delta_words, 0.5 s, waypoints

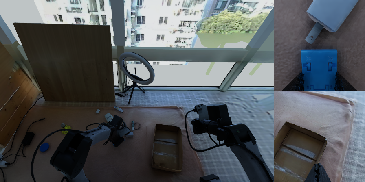R 317 624 360, -16 78 60, 97 2 24, 2. L -87 888 371, 20 96 17, 64 0 -76, 36. Camera 902, 3 73 68, 100 -3 0

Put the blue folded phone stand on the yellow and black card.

R right 0 tipaway 0 open 1 L left 59 up 94 near 10 tipnear 1 ccw 13 close 4
